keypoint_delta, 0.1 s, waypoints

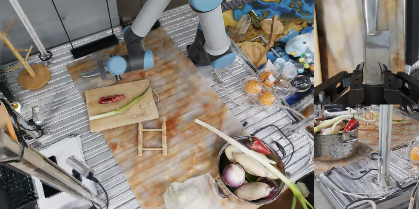R -183 979 723, -16 82 56, -24 -58 78, 26. Camera 1036, 3 89 46, 100 -4 0

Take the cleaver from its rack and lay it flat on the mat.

R494407502522530423502522489
